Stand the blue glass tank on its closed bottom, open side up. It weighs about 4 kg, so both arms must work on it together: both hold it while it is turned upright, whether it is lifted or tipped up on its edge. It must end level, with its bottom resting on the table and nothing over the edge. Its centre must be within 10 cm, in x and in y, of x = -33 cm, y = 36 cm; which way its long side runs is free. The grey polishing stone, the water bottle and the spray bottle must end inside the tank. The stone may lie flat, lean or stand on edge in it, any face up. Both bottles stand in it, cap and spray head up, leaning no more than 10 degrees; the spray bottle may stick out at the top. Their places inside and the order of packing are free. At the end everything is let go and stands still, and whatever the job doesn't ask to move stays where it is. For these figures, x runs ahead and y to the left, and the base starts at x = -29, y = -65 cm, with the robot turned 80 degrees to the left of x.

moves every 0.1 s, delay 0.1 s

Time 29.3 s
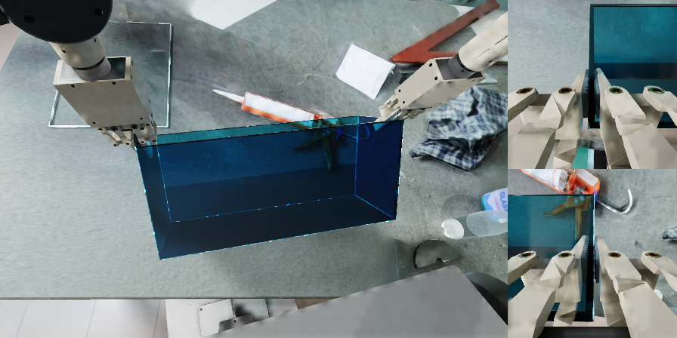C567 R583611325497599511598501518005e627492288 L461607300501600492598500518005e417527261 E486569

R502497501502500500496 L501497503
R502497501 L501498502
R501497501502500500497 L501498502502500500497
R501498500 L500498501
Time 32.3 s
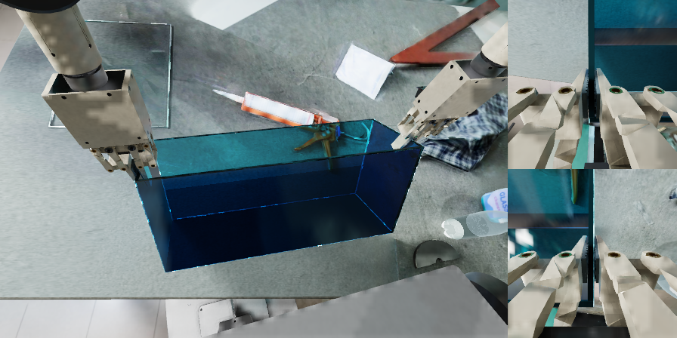C567 R587605308502599488598500518005e630492286 L465602283504596473598501517005e417526260 E486569

R502498489 L502499487
R502498489 L502499488
R502499488 L502499489
R502499488 L502500488
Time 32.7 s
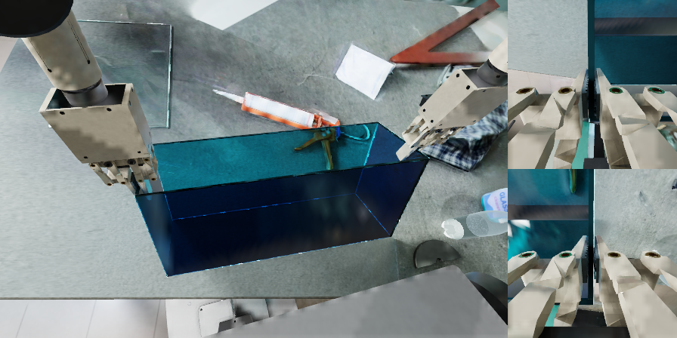C567 R588604303502599487598500518005e631491284 L466602278504596473598501517005e414524260 E486569

R502499489 L502500488
R502500489 L502500489
R502500489 L502501488
R502500489 L502501488
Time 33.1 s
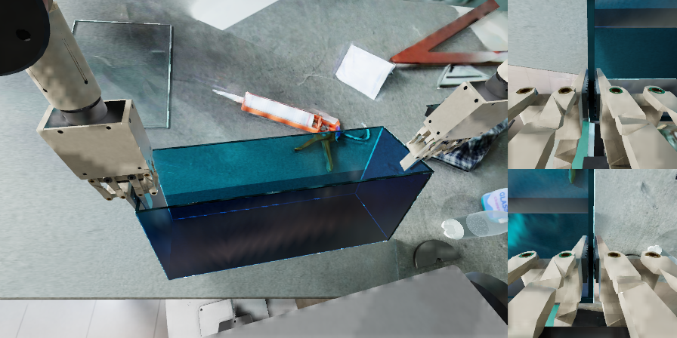C567 R588604298502599486598500518005e633489281 L467602272504596473598501517005e412522259 E486569

R502500489 L502501488
R502501489 L502501488
R502501489 L502502489
R502501488 L502502489
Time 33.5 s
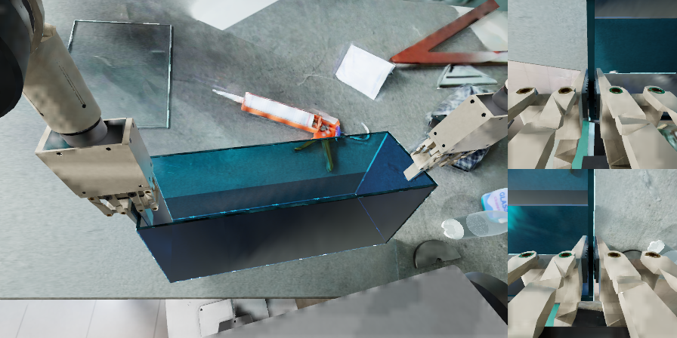C567 R589604293502599486598500518005e634488279 L468603267504596473598501517005e410520259 E486569

R502502489 L502502488
R502502489 L502502488
R502501489 L502502489
R502501489 L502503489
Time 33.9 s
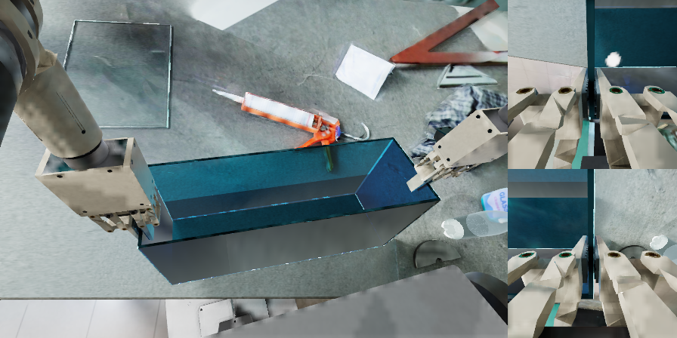C567 R590605287502599486598500518005e635487277 L469604262504596473598501517005e409519258 E486569

R502502489 L502503489
R502502489 L502503488
R502503489 L502503488
R502503489 L502503489
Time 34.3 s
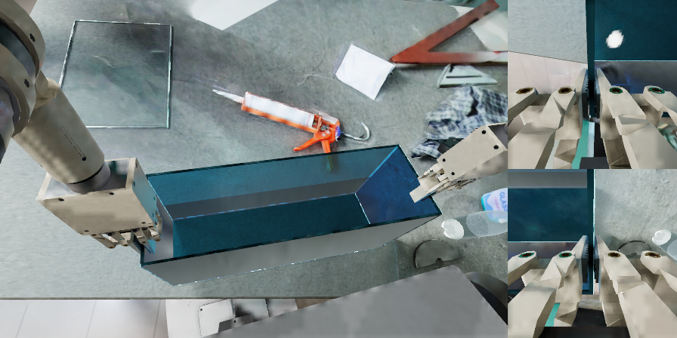C567 R591606282502599486598500518005e636487275 L470606256504596473598501518005e408518258 E486569

R502503490 L502503491
R502503492 L501503492
R501502495 L501502494
R500501497 L501501497
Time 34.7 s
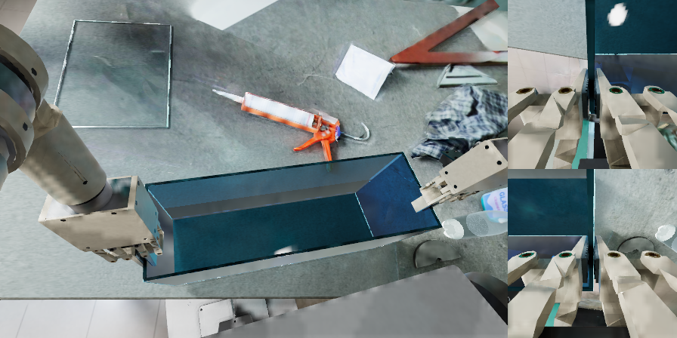C567 R592607279502599486598500518005e636486274 L471607253504596473598501518005e408517257 E486569

R500500499500500500514 L500500499499500499514
R500500500500500500510 L500500500499500499510
R500500500500500500506 L500500500500499500506
hold
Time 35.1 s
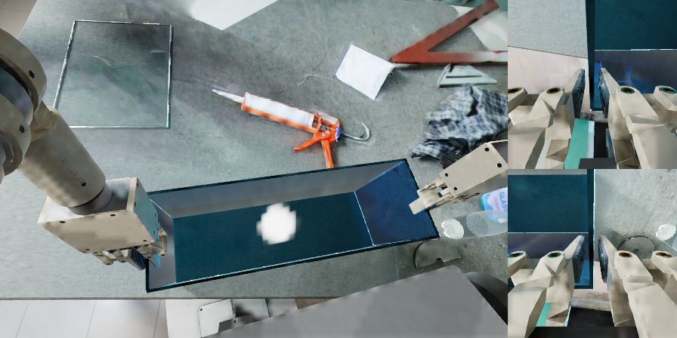C567 R592608278502599486598500518015e636486274 L471607253505596472598500518015e408517258 E486569

hold
hold
R500493500500500500540 L500495500500500500540
R500485500500500500540 L500490501500500500540
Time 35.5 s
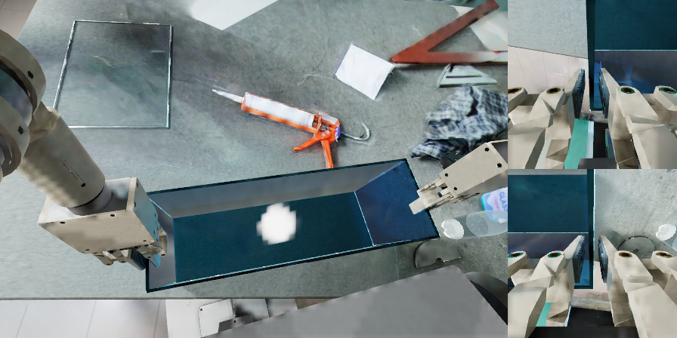C567 R592606278503599486598500518027e637486272 L471606253505596472598500518027e408517257 E486569

R500471501500500501535 L500479505500500500535
R500459501500500501516 L499469509500500500516
R498455502501500501505 L499467511500500500505
R498454502 L499466511
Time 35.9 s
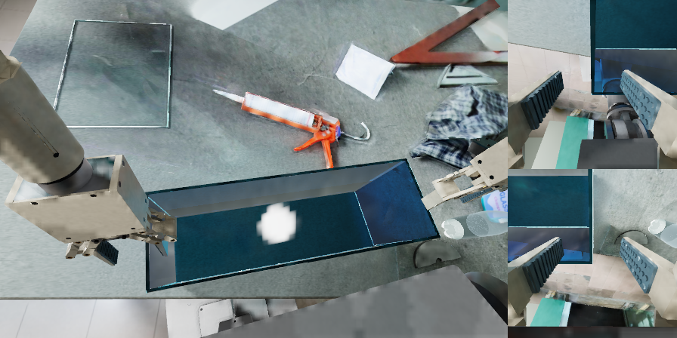C567 R592590278502599485598501518062e642484264 L470594256505596472598501518062e408514255 E486569

R499475502 L501481506
R499496501 L501497501
hold
hold
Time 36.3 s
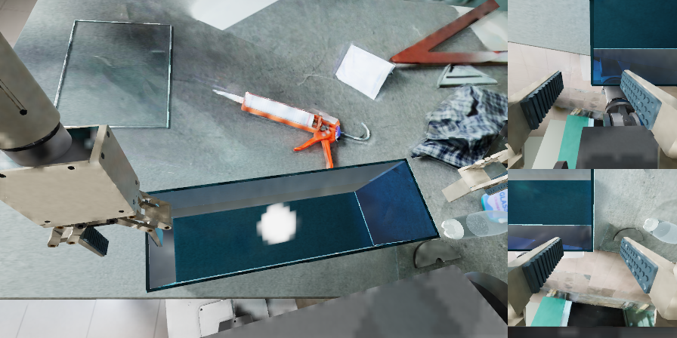C567 R592584278502599486598501518062e643484259 L470590258505596472598501518062e409512254 E486569

hold
B497504494
B494508488
B491512483
B488514481
B487515480
B487515480
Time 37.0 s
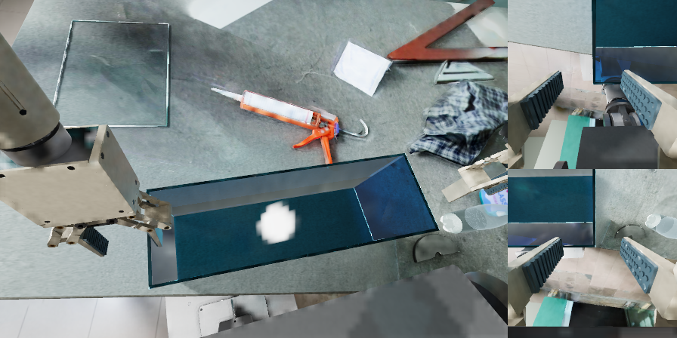C567 R588583280501599486599501516062e639483260 L466589262504596472599501516062e405511260 E486569

B487515479
B487515479
B487515479
B487515479
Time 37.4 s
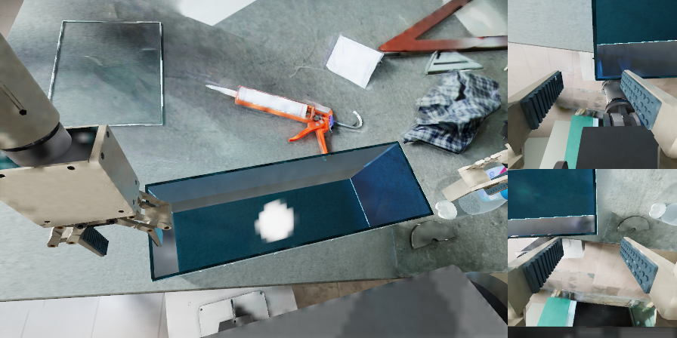C568 R591584274501599486599501516062e642484254 L469590256504596472599501516062e407512254 E486569

B487515479
B487515480
B487514479
B487514479
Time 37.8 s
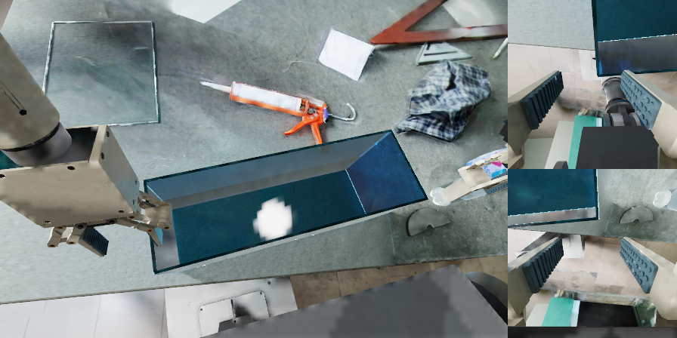C568 R585581273501599486599501516062e636481253 L462587255504596472599501516062e401509253 E486569

B487514479
B486515479
B490511485
B493508491
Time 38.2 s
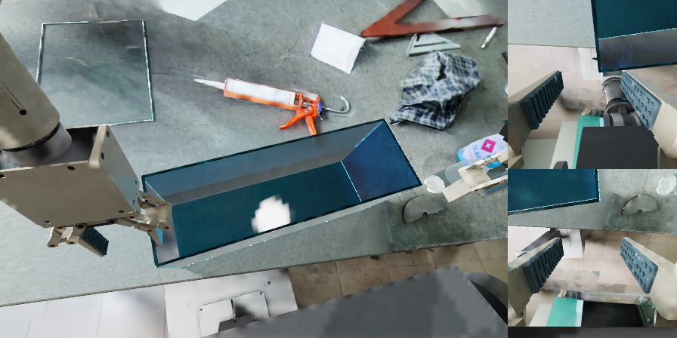C568 R588586273501599486598501518062e639486256 L466592253504596472598501517062e405514251 E486569

B496504495
hold
hold
hold
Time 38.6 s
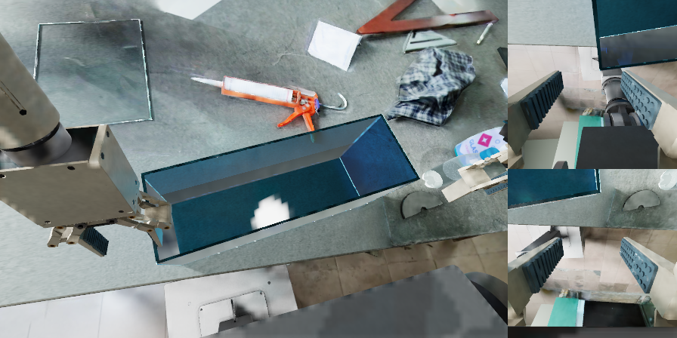C568 R588586275502599486598501518062e640486257 L466592254505596472598501518062e405514251 E486569

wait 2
R503500507500504500500e502501500
R511502524500513502500e509506501
R525506543500523504500e519513503
R544513555500530505500e526519504
R564522556499535503500e530524503
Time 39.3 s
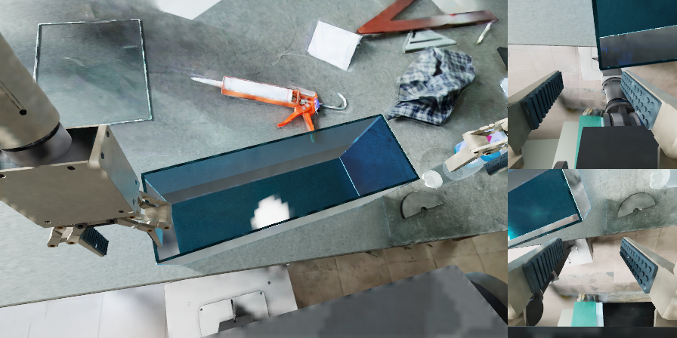C568 R599589293492599487599506486062e647491258 L466592254505596472598501518062e405514251 E486569

R580530548497537501500e530527503
R588536531496535499500e529528501
R585537514496530497500e525526498
R570532502496523497500e519521497
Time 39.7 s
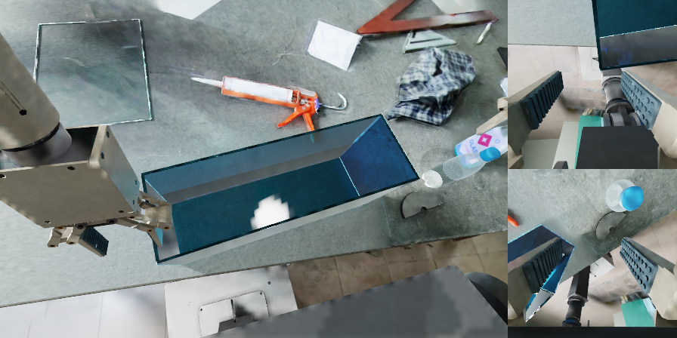C568 R636603308487599488578503437062e658501258 L466592254505596472598501518062e405514251 E486569

R542520497497513498500e511513498
R514507498499504500500e504505499
R502501500
hold
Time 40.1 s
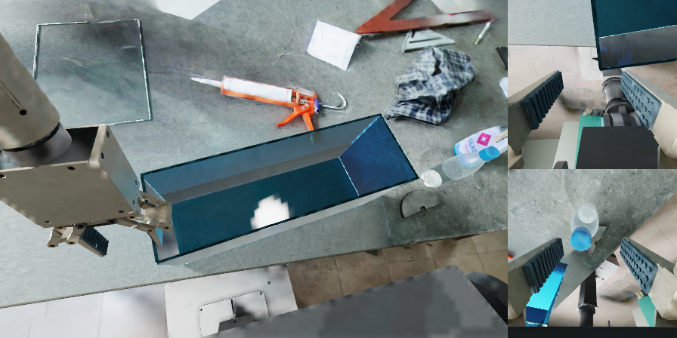C568 R647608307487598488570500429062e662506258 L466592254505596472598501518062e405514251 E486569

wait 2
R497503501
R495505502
R495505501
R496504501
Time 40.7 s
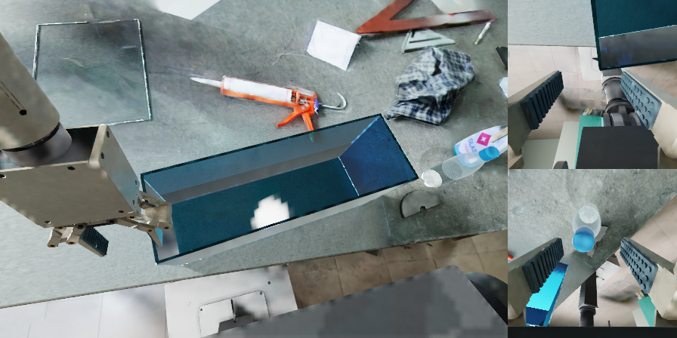C568 R645610308487598488570500429062e661506259 L466592254505596472598501518062e405514251 E486569

R496504502
R496504501
R497503501
R497503501
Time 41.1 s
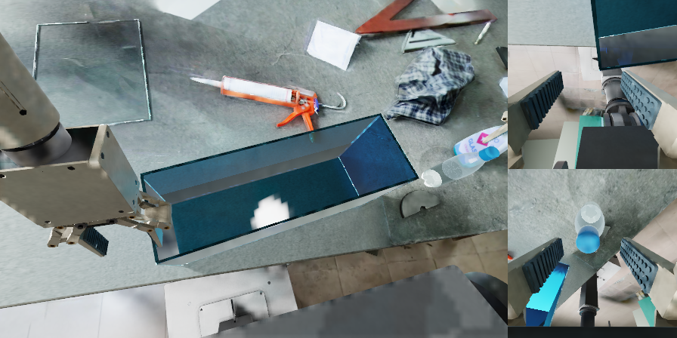C568 R644612309487598488570500429062e661506261 L466592254505596472598501518062e405514251 E486569

R498502501
R499502500500500500488
R500503500500500499488
R500503500500500500492
